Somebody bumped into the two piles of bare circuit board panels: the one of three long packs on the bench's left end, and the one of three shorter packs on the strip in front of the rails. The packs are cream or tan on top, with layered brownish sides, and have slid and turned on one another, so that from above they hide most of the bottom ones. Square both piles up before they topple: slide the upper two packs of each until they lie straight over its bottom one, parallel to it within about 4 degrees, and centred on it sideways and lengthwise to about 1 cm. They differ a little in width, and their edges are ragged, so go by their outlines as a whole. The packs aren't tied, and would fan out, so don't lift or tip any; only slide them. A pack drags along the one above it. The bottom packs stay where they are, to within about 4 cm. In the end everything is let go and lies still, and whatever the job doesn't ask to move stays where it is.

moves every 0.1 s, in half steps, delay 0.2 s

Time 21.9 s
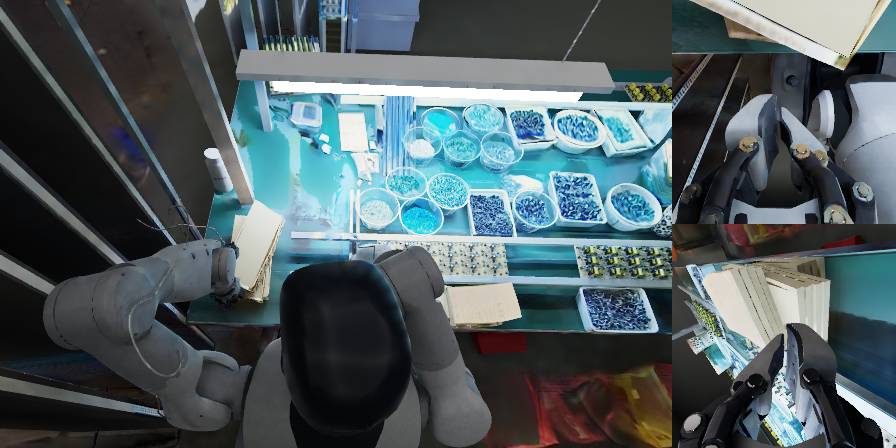C560 R570776338573566480439575524000e531665314 L433765337500600500600500499000e418637294

R500552497e507538536 L501550493
R500552497 L501552493
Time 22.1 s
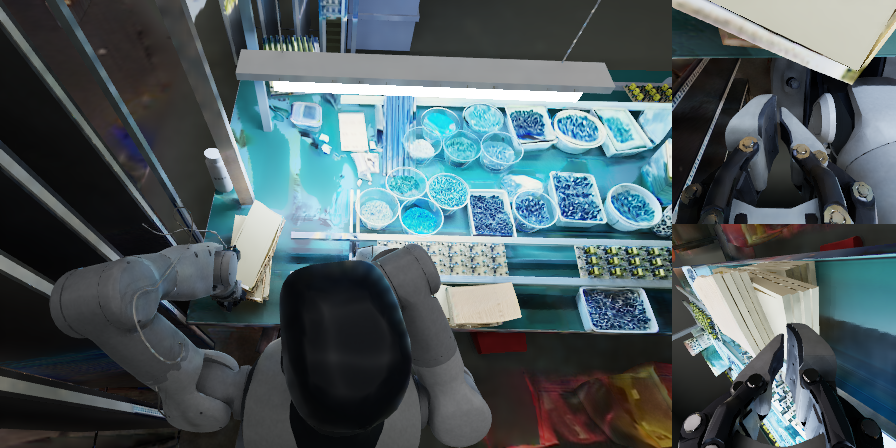C560 R570779339573566480439575524000e530667316 L433768338500600500600500499000e418639297

R498566499 L500562500
R501552498 L501550496
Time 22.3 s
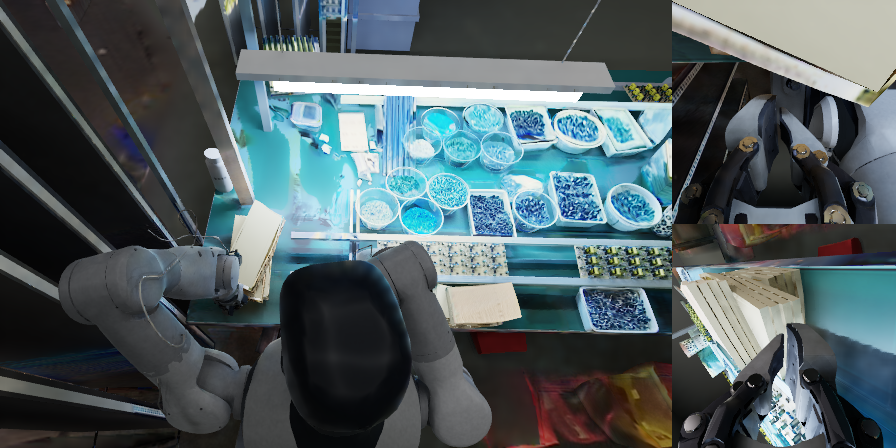C560 R570786338573565480439576523000e530673321 L433775337500600500600500499000e418642304

R504528498 L503528497
R504514501e516512515 L502516504
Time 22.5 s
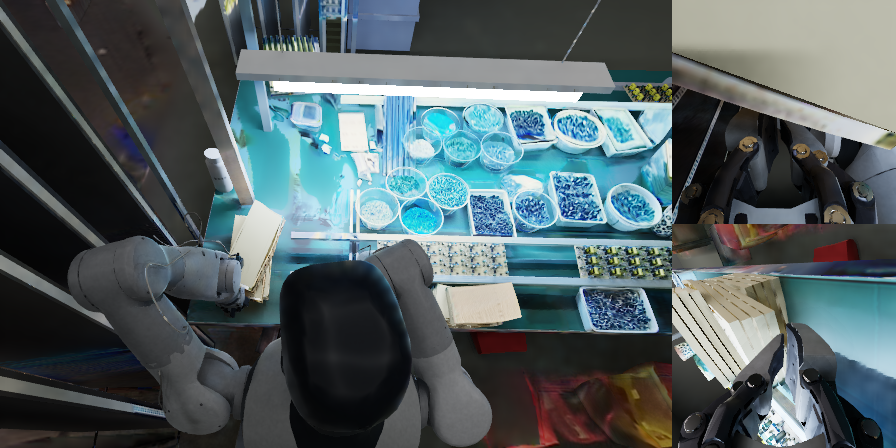C560 R570791338573566480439575524000e530676323 L433780337500600500600500499000e417644309

R511508496e521504512 L504508514
R513506490 L506502521
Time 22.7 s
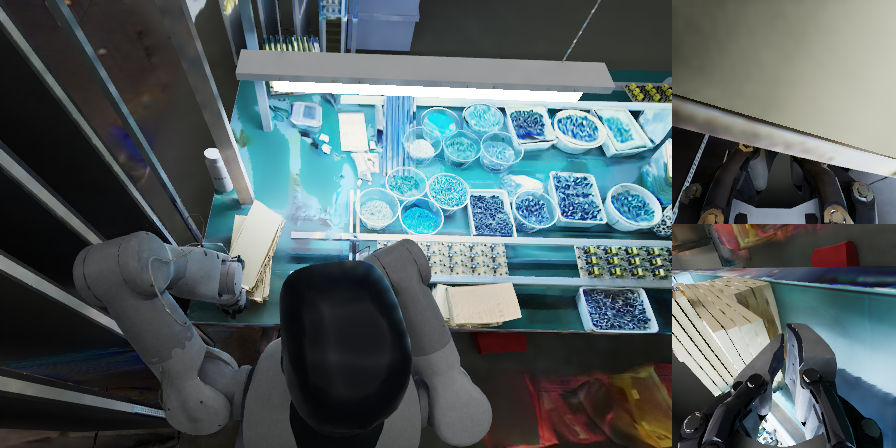C560 R571794338573565480439576523000e530679325 L433783337500600499600500499000e417647312

R516500490 L508498525
R521494494 L507498523
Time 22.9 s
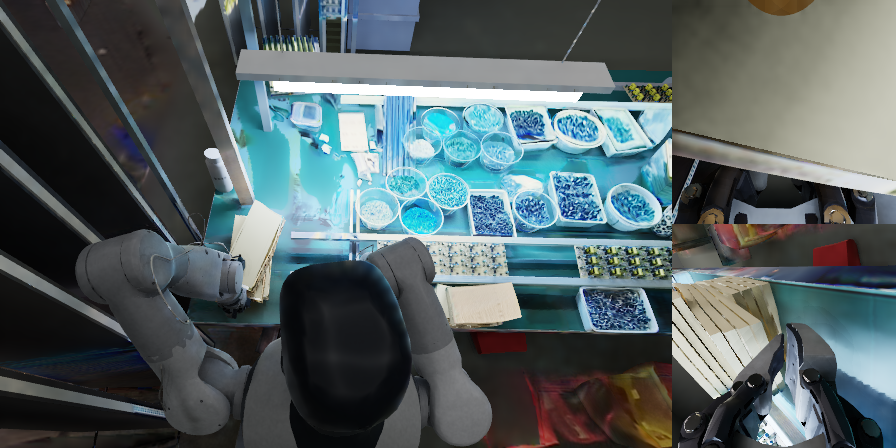C560 R572795338573565480439576523000e532679326 L433783338500600499600500499000e417647313

R523494498 L509498533
R529494493 L509496536
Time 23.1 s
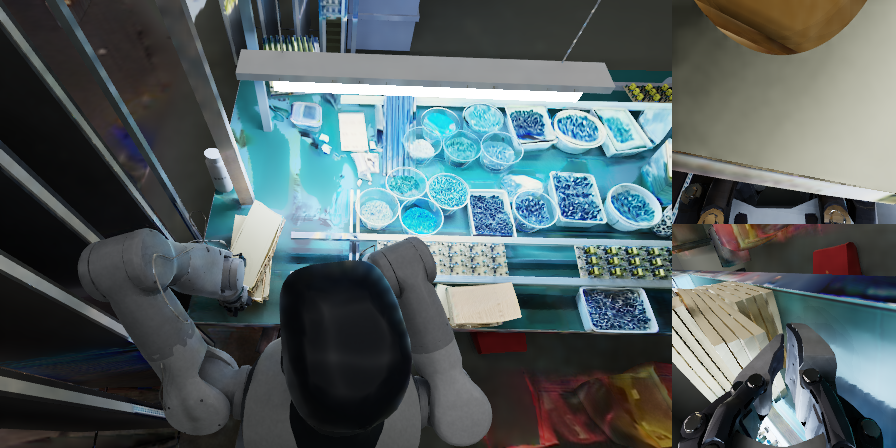C560 R573795337572566479438575523000e533679326 L434783339500600498600500499000e418648314

R532494492 L508496535
R533492491 L508496535
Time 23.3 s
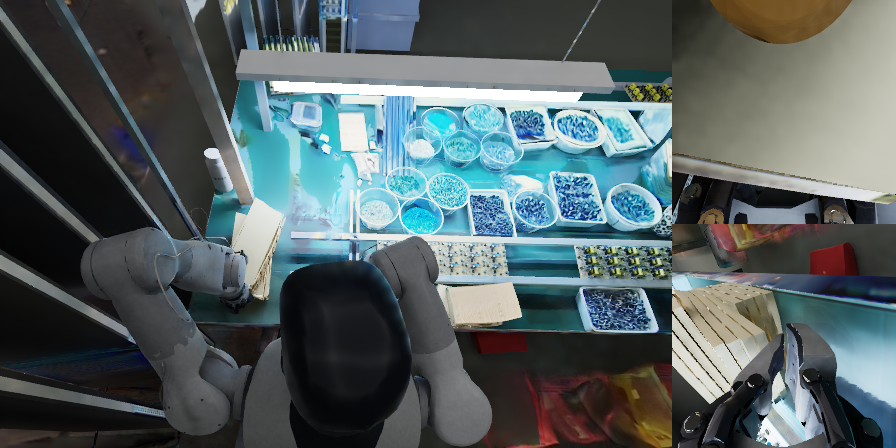C560 R573795337572567480437574523000e534678326 L434783341500600498600500499000e418648315

R532492492e519494505 L507498526
R532492492e522494505 L506498521
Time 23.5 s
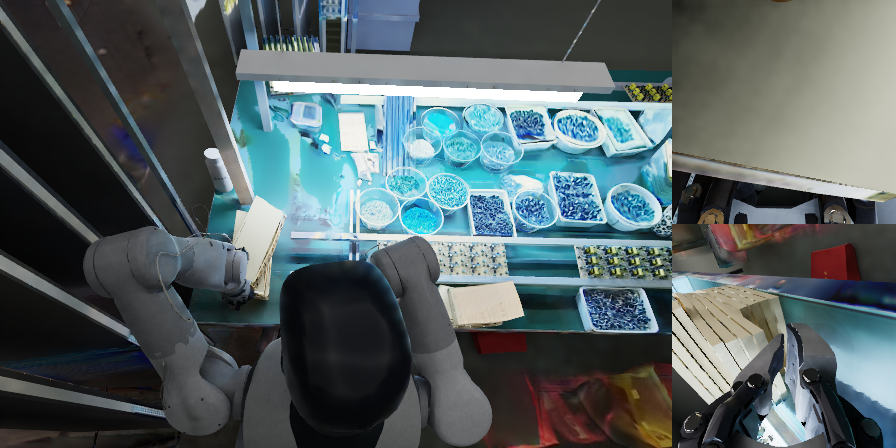C560 R575796336572567480437574523000e535678326 L435783344500600498600500499000e419649316

R532492492 L500496500
R531492494 L496492486
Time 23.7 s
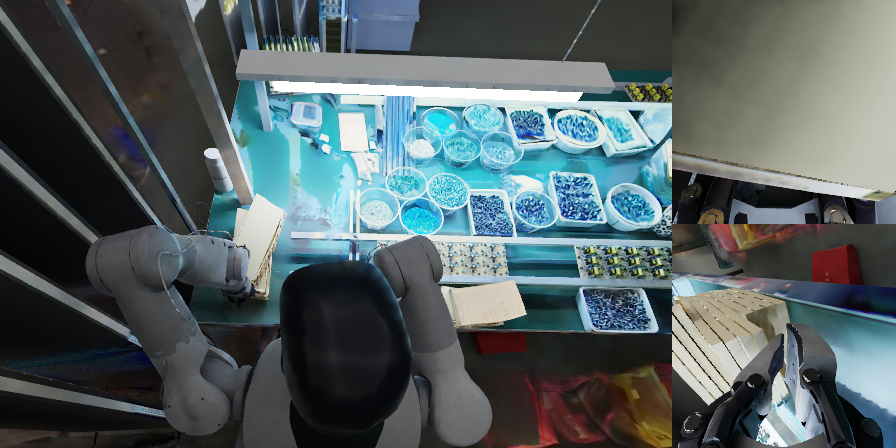C560 R577795335572567480437574523000e536677327 L435783345500600498600500499000e419649316

R527492496 L494464485
R520492501 L494438488
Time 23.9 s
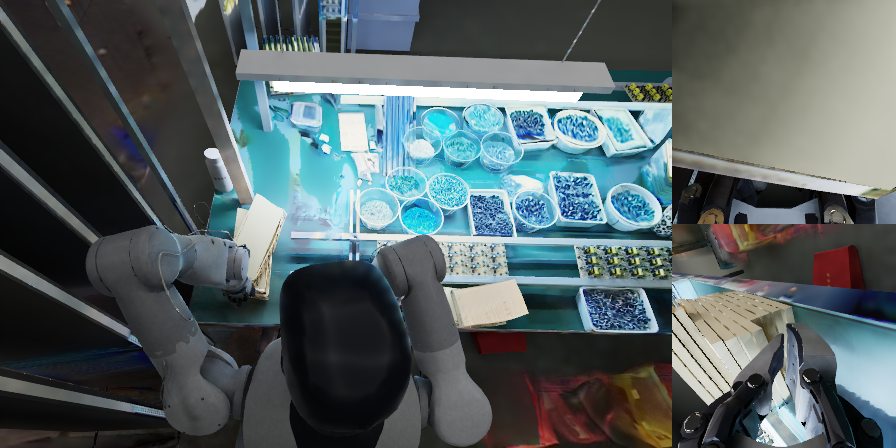C560 R579795334572567479437574523000e537677327 L435783345500600499600500499000e419648315

R516492503 L497426497
R505490507 L500426500
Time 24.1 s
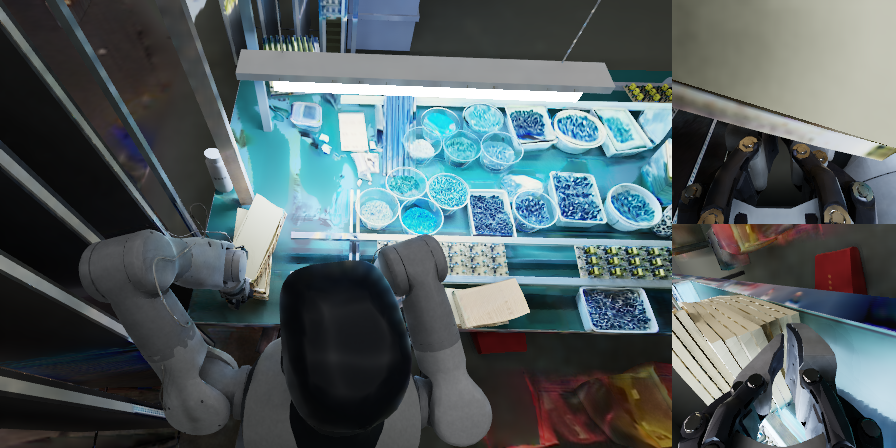C560 R580795333572567479437575523000e538677327 L435780343500600498600500499000e419647313

R495488509 L500424503
R487488513 L499426504
